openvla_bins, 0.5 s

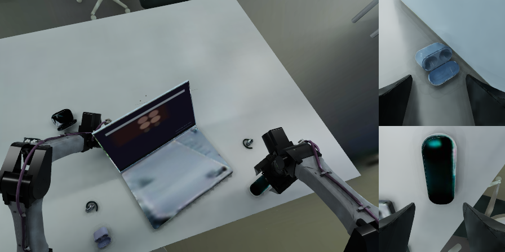R 266 189 837, 13 35 93, 60 72 -35, 63. L -207 89 942, 98 13 13, -5 86 -50, 72. Camera 895, 1 -47 -88

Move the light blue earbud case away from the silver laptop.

128 128 128 128 128 128 186 137 128 129 128 128 128 212
